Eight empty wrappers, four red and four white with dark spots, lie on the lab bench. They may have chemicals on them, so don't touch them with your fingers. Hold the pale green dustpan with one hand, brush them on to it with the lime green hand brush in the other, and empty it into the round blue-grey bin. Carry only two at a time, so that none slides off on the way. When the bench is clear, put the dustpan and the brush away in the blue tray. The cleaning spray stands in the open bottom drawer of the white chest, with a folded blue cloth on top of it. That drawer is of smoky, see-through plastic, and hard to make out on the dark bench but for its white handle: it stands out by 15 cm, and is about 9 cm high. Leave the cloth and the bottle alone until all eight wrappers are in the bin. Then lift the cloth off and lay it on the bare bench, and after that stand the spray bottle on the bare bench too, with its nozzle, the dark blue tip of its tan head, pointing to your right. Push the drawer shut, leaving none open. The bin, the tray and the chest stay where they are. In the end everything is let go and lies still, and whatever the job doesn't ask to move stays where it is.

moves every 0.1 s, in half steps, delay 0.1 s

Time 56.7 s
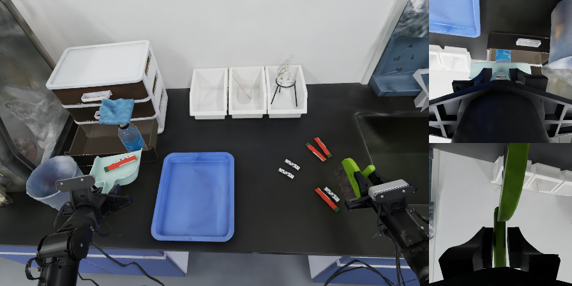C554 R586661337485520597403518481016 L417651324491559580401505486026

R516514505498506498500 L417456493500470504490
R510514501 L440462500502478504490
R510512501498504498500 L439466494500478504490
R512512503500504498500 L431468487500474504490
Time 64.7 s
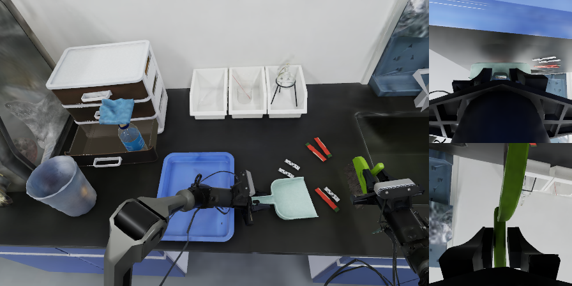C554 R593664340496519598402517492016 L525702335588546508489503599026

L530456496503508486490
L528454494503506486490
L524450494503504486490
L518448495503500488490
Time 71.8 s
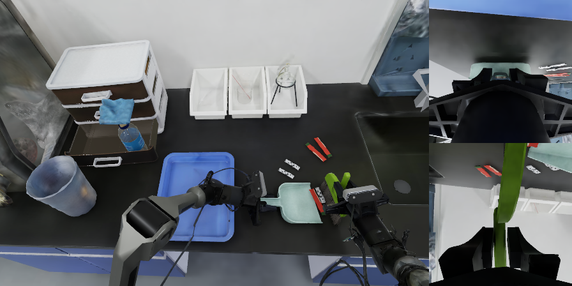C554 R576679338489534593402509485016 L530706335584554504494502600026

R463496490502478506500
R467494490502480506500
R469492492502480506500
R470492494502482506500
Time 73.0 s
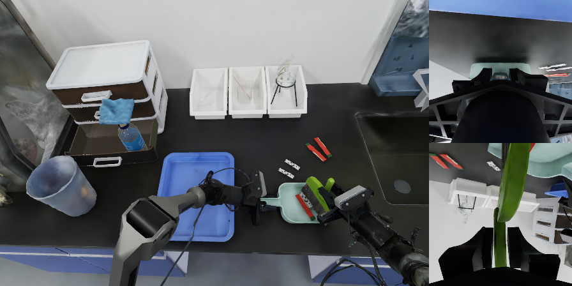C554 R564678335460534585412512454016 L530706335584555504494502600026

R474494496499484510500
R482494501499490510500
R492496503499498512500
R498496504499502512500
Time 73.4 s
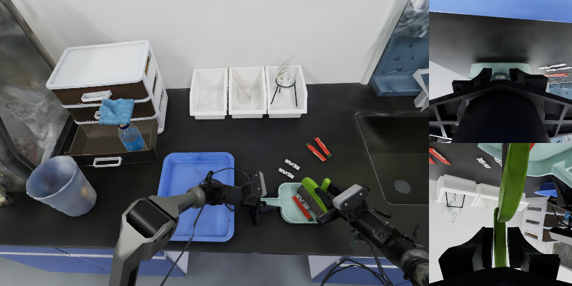C554 R562677335455535582415512448016 L530706335584555504494501600026

R502492504501502512500
R506488504501504512500
R526474504501506510500
R541464507501508508500
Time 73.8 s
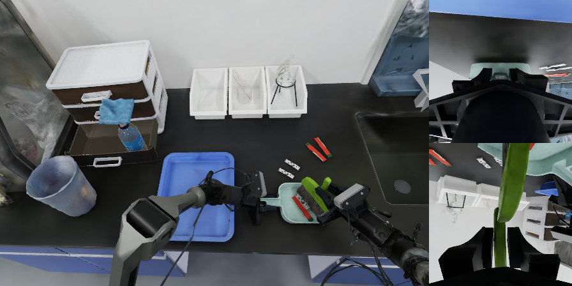C554 R563677335455535582414510449016 L530706335584555504494501600026

R535464508502508506500
R533456508506508506500
R531450510510506505500
R531446512510506505500
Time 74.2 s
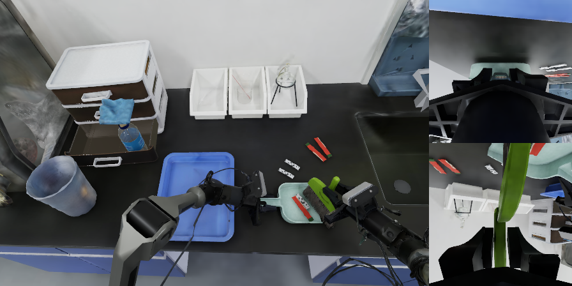C554 R568677335457538582413507452016 L530706335584555504494502600026

R527446510512506505500
R521448509512504505500
R517450509512504505500
R513450509512504505500
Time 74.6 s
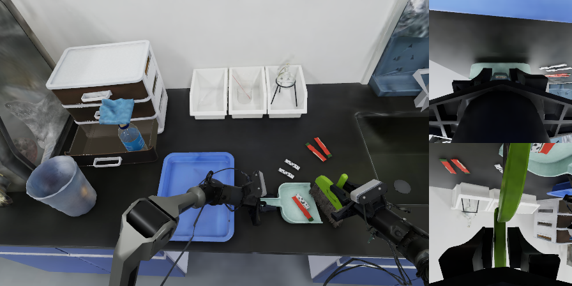C554 R573675335460539583411507454016 L530706335584555504494502600026

R513450509512504507500
R515450511512504507500
R515452509512504505500
R509454509514502505500
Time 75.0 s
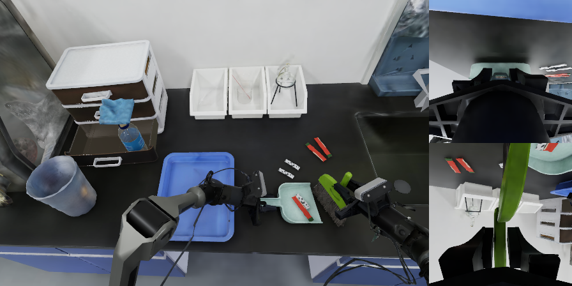C554 R575674336461539583411507455016 L530706335584555504494502600026

R503456508514502505500
R501458508514502507500
R501458508514502507500
R501458508514502505500
R501458508512502507500
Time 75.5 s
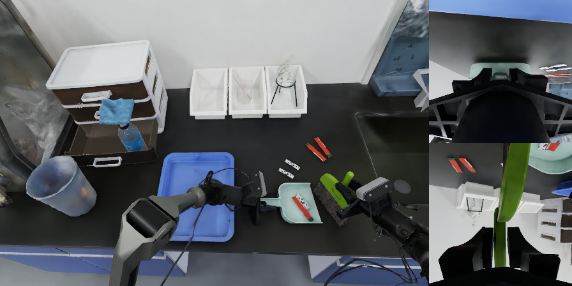C554 R575673336461539584411507456016 L530706335584555504494502600026

R501464508510502505500
R500476506508500503500
R500488504
R502496502
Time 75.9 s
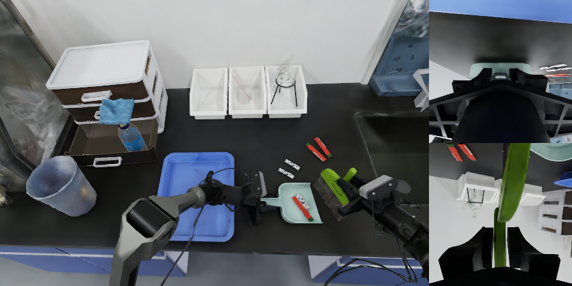C554 R575669337461534586410507456016 L530706335584555504494502600026

hold
hold
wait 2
R504496500 L500492500502500496490
R508490499 L498484498501500492490
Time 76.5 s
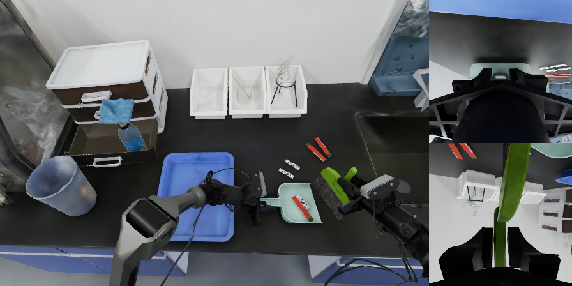C554 R576668337461533586410507457016 L530706335584555504494502600026

R516476505502500496500 L488464497501496486490
R523464509504498494500 L480444497501490482490
R520458523504494494500 L466426498505484482490
R512458535504490494500 L462410502507480482490
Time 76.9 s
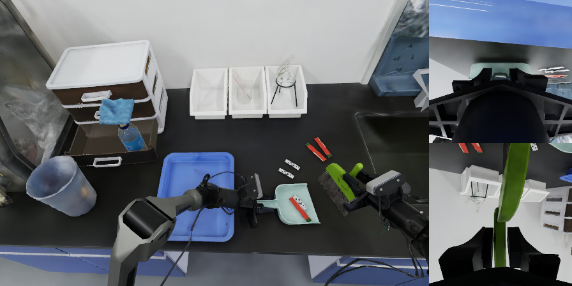C554 R579662339461531587411512456016 L526705333585552508488504599026

R495476552502486496500 L460408505509478483490
R482494563498486500500 L460418505509476487490
R472508566498486500500 L448424503509472491490
R470512562498488500500 L440424504507470491490
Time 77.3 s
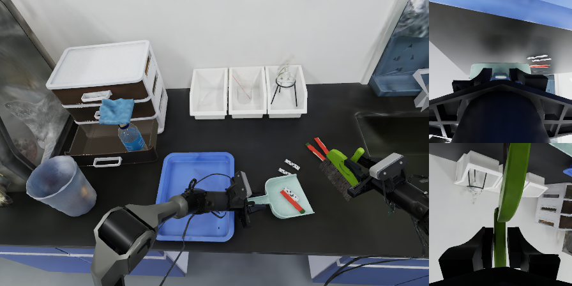C554 R578658349454530583416514448016 L518695333584549521474502597026

R481510543498494500500 L456436505507478491490
R488508535498498500500 L452440505508476493490
R490506535500498500500 L444442500508472493490
R490506535 L440442500506472494490
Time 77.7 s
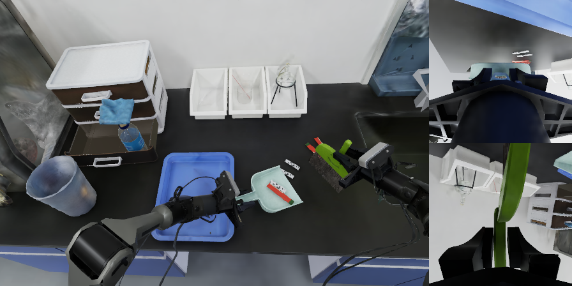C554 R574660355448530580419513443016 L508689332579549536459501591026

R490504535500498500500 L434442500506470494490
R488504535502498498500 L432444500506468496490
R490502533 L436450498506470496490
R488502531502498498500 L432452500506470496490
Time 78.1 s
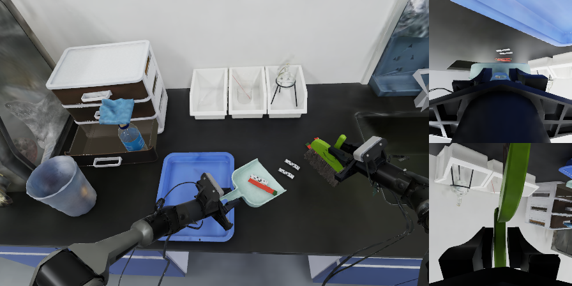C554 R572661360445530578421513440016 L495682331571549551441500581026

R488500533 L430452501506470496490
R490500531502498498500 L434456500506472498490
R490498529 L432456500506472498490
R490498529502500498500 L430458501506470498490
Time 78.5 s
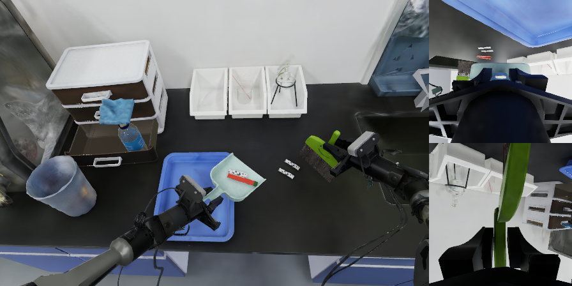C554 R569662364443529577423513438016 L484677330561549563428499570026

R488496527502500498500 L432460502506472500490
R490496527504500498500 L430460503504472500490
R490496527504500498500 L428460505504472500490
R490494527 L428460505504472500490
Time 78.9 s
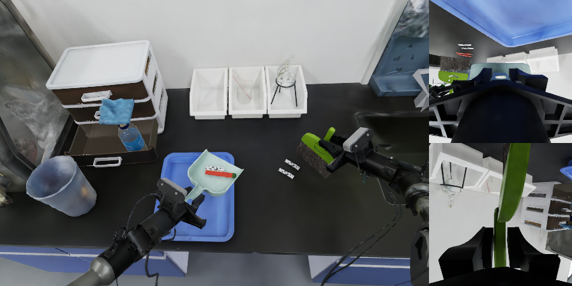C554 R567664368441529575425513435016 L468671329545549575415499552026

R490492525504500498500 L428460505502472500490
R490490525 L426460505500472500490
R490490525504500498500 L424458507500472502490
R493488518 L453464511504484504490
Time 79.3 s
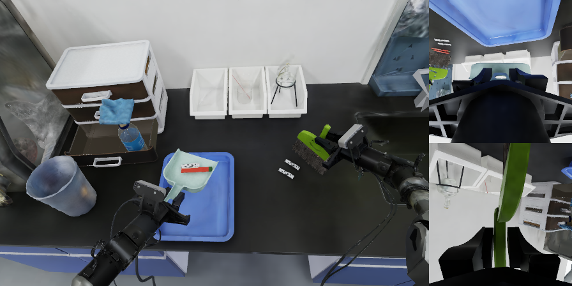C554 R565665371439529574426514434016 L456668328531550580407501536026

R495488516 L455458515504486504490
R493488516504500498500 L445450516506482506490
R491488521 L431444517506476506490
R491486515 L449452517506482506490
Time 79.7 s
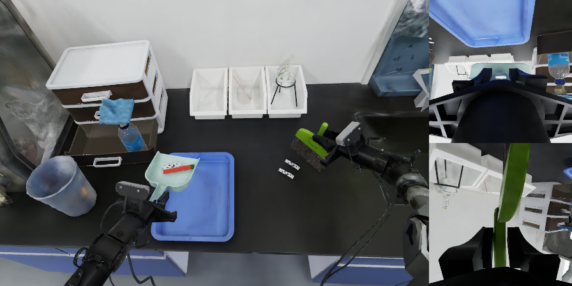C554 R565665374438528573427514433016 L446664327520554582403502523026

R491486513 L447452518506482506490
R491486515504500498500 L437450518504480506490
R491486519 L425444517505476508490
R493484514 L443452518507484508490
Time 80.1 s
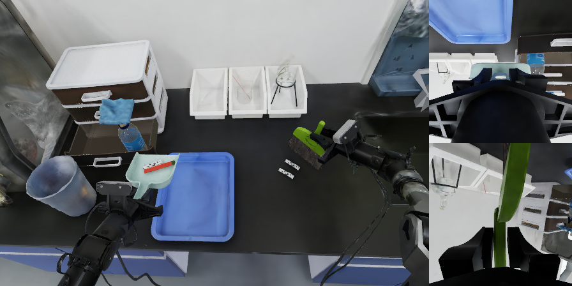C554 R563666377437528572428515432016 L435660326509556582400504508026

R491484513 L441452516505482508490
R491484513504500498500 L431450515505478508490
R491484515 L419446513503474508490
R493482512 L435452514505480510490
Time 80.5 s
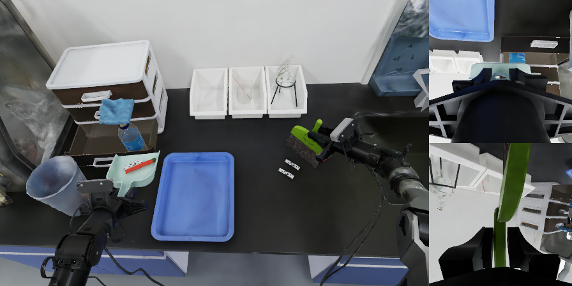C554 R562667379436528571430515431016 L423655325496559581400504493026

R493482509 L433454510503480510490
R493480509 L424456507503478510490
R493482509504502498500 L412452502501474510490
R495480508 L430460507503480510490
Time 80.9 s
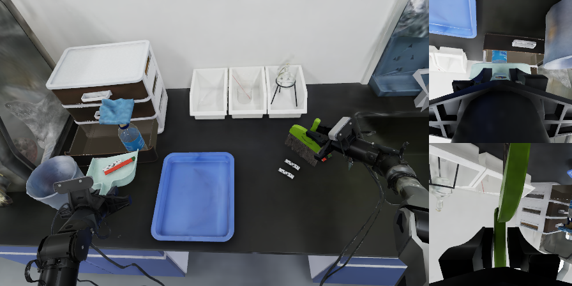C554 R561668380435527571430515430016 L413650322485560578402503479026

R498480506 L428464501501478508490
R498478504 L420468495500476506490
R498478502 L407466488498472506490
R498476502 L428472497499480508490
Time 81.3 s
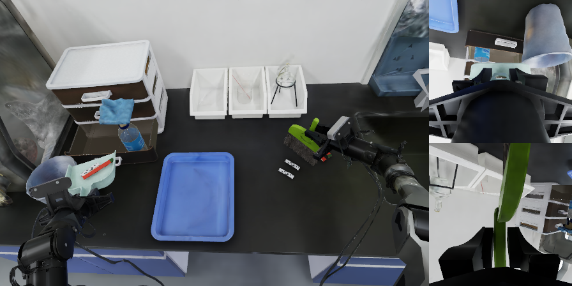C554 R561668381435527571430515430016 L404647319476561575406504467026

R498476502 L427476491499478508490
R500478502 L421480481496474506490
R500480500 L410480474496470504490
R500484500 L410478478490472501490
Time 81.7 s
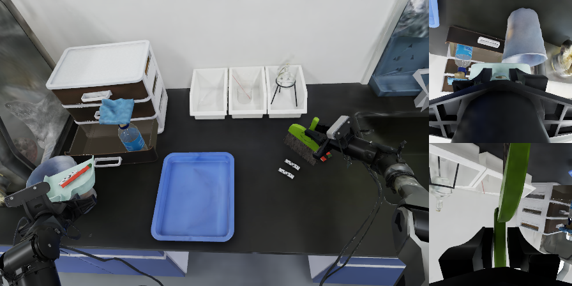C554 R561667381436527571430516431016 L393645312465563569412503452026

R500492500 L411482484484474497490
L420484503475482490490
L429486521469490484490
L442490530469494486490
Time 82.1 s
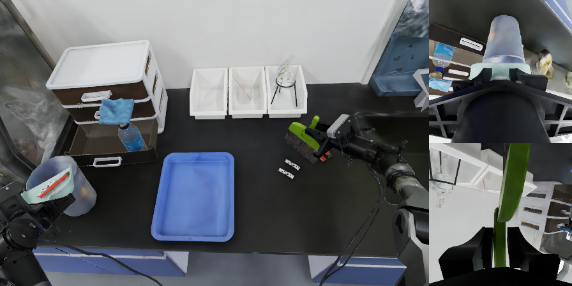C554 R560666381436527572430517431016 L385642310463571559418504443026

L450494529473494488490
L459502523480496493490
L469498516488498499490
L475498512494498502490
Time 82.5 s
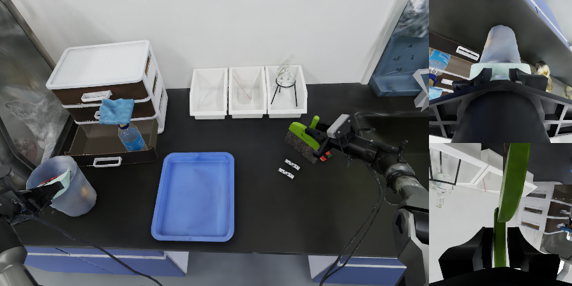C554 R561666381436527572430517431016 L380642313469582548419504441026

L477498512496498504490
L477498510496498506490
L477500510496498506490
L482498507
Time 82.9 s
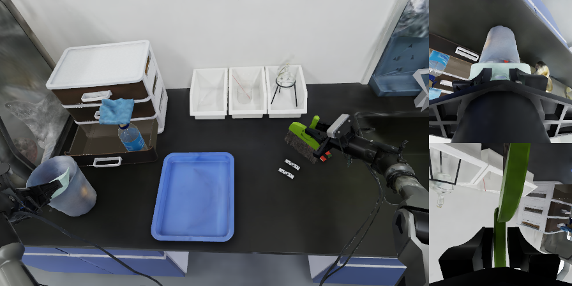C554 R561665381436527572429517431016 L379642313469583546419503441026

L488496507502500504490
L498484504509504507490
L506476500515506511490
L528470498523514515490
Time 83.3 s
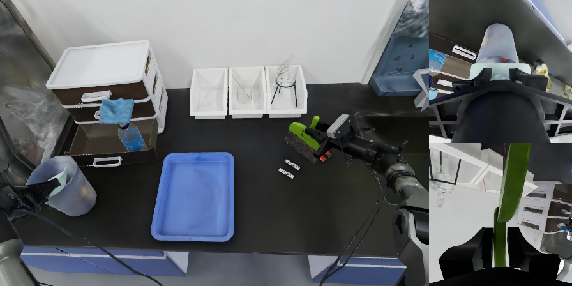C554 R561665381436527572429517431016 L377641314468582547419502441026

R500500500 L546468499527520518490
L565480508525526514490
R500498500 L577494517523528511490
L571502519518526507490
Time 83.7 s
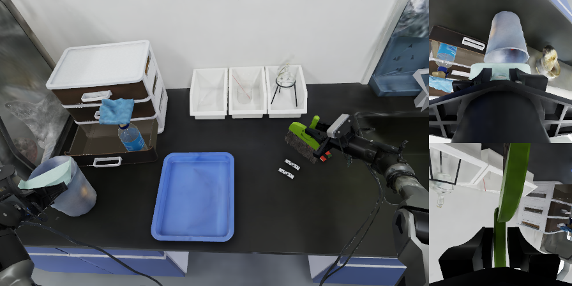C554 R561665381436527572429517431016 L385638314467573560413502450026

L572510523514526503490
R500496500 L576516525512526499490
L582522529510528497490
L564516522510522497490
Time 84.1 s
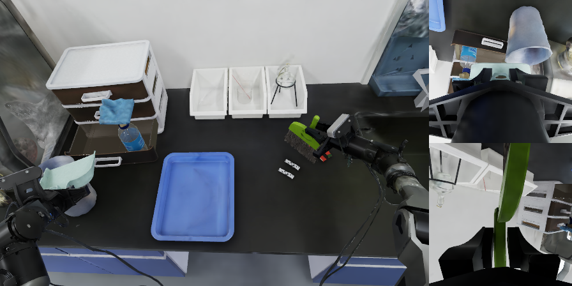C554 R561665381436527572429517431016 L399641318477568569406502467026

L564518522510522497490
R500496500 L570520523512524495490
R500496500 L582526527512528495490
L564520522510520495490
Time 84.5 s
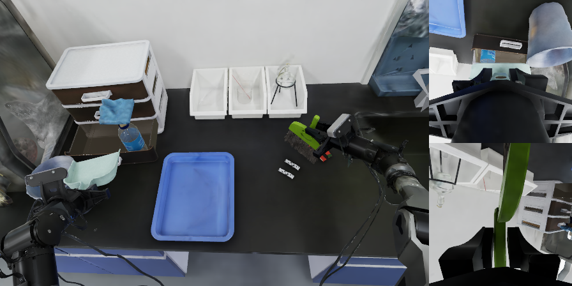C554 R560665381436527572429516431016 L408644321487567573402504479026

R500496500 L564520522510520495490
R500496500 L568522522510522495490
L576526523512526495490
L559518518510520495490
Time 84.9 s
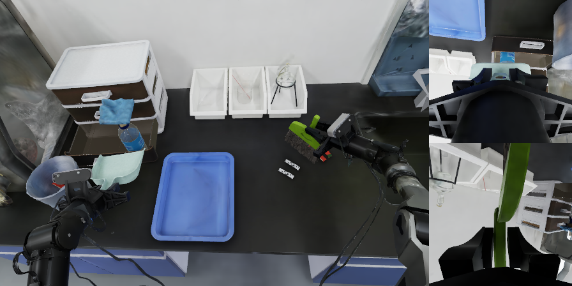C554 R560664381436527572429517431016 L422650325501564577400506495026

L561518518510518495490
R500498500 L569520519510520495490
L578526523512524495490
L557522520510518497490
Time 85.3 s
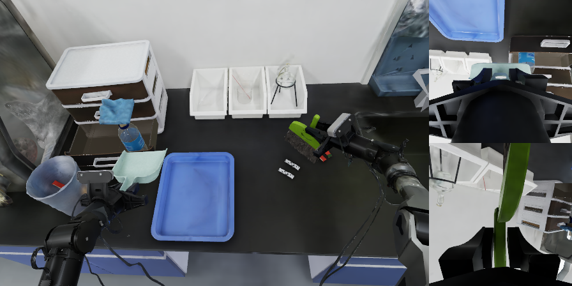C554 R560664381436527572429517431016 L432653327511561578401508507026

L559524520508518497490
L568526522508520495490
L578530523508524495490
L559524520508518497490
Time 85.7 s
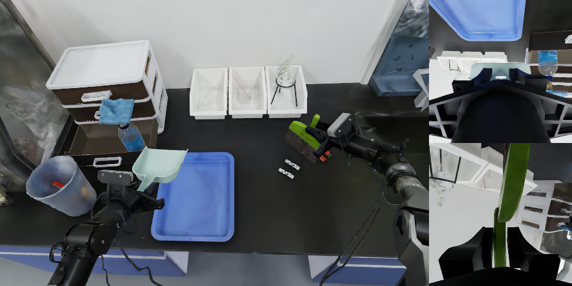C554 R560664381436527572429517431016 L445657330523558578403510522026

L561522518510516497490
R500502500 L569522517510518497490
L577524519512520497490
L559518516510516497490
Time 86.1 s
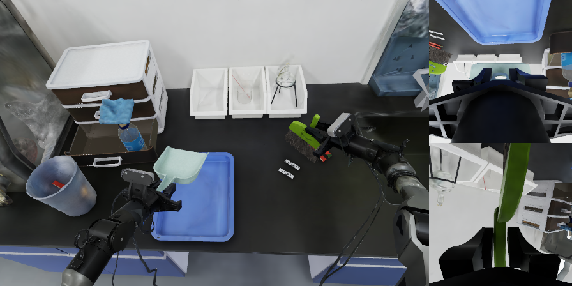C554 R560664381436527572429517431016 L455662332531556576406510531026

L561518514510516497490
L569518513512518497490
L579522515512520497490
L561514512512514499490
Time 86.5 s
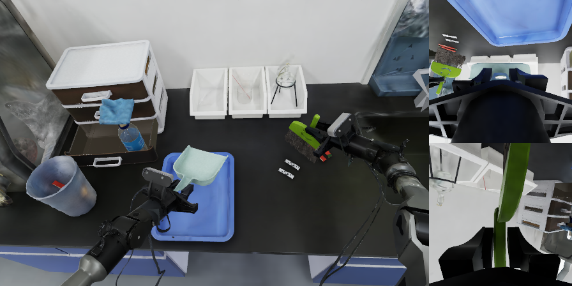C554 R560664381436527572429517431016 L466667333540554574410510542026

R500504500 L561512510512514499490
L567514510514514497490
L577516511514516497490
R500504500 L559506510514512497490
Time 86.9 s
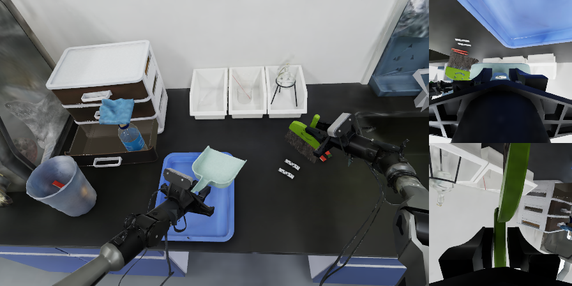C554 R560664381436527572429517431016 L480673335548552571415508552026

R500504500 L561504510514512497490
R500504500 L569500511516514495490
R500506500 L581502513518516495490
R500506500 L565492510518512493490
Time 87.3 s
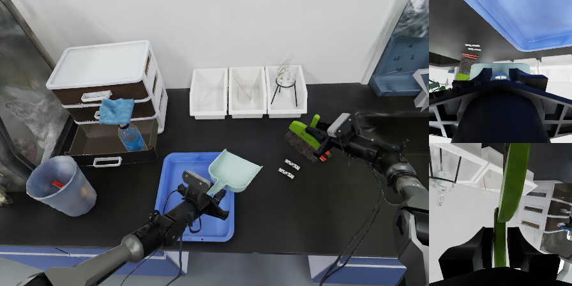C554 R560664381436527572430517431016 L490679335553552568419507558026

R500506500 L565492508518512493490
R500506500 L571496509518512493490
R500508500 L577498509519514491490
R500508500 L563490508517512491490
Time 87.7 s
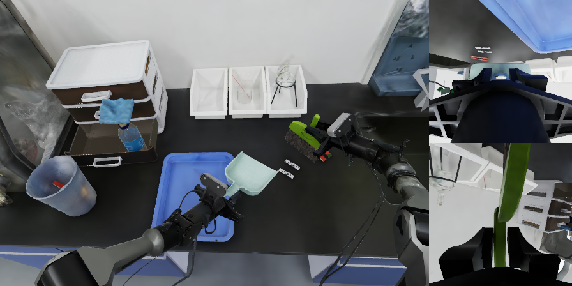C554 R561664381436527572429517431016 L501685336557550565423505564026

R500506500 L555486506517510491490
R500506500 L548482505515510491490
L544480505515508491490
L538476505515506491490
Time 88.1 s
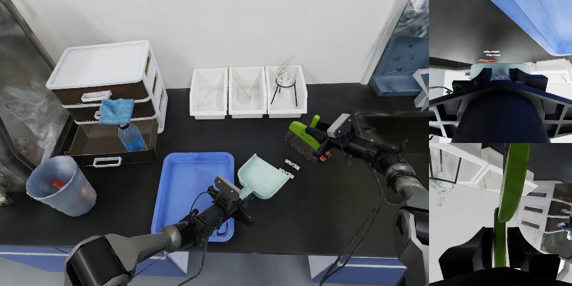C554 R561665381436527572429517431016 L508690336560548563426503568026

L532470506515506489490
L528466506515506489490
L518460507513504489490
L518458505513504489490
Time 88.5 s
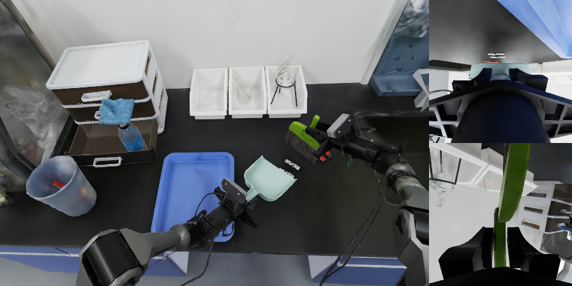C554 R561665381436527572429517431016 L512693336562547562428502570026

L518460505513502489490
L520462503513504489490
L522462503513504489490
L518458505513502489490
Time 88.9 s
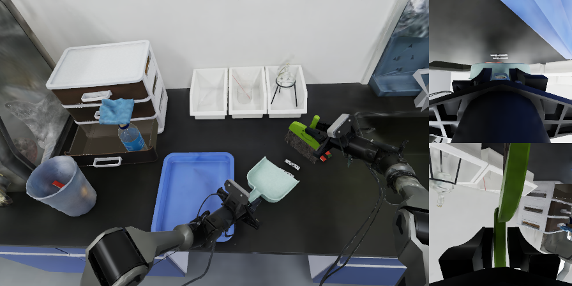C554 R561665381436527572429517431016 L514694336563547562429502571026

L514454505513502489490
L510452505513502489490
L507450508511500489490
L507450508511500489490
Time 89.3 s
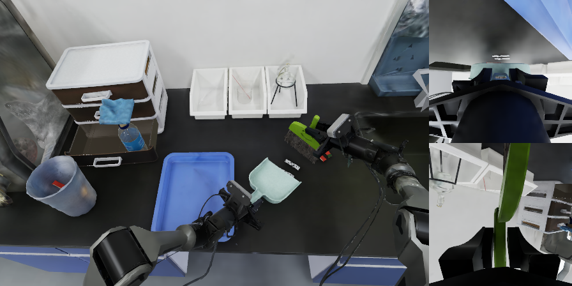C554 R561665381436527572429517431016 L516695335564547561430501571026

L506450506511500489490
L504456506511500491490
L504464504510500493490
L502478502506500496490
